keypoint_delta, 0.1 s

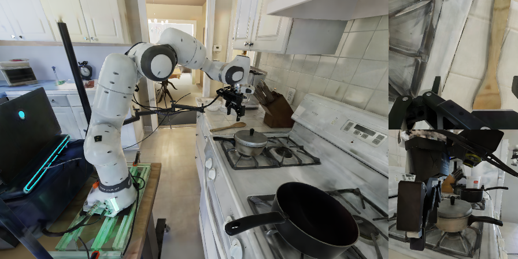R 241 395 871, 0 100 5, -42 -5 91, 83. Camera 496, 1 48 88, 100 -1 0

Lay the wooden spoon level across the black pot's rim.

R498502510499495487501504488
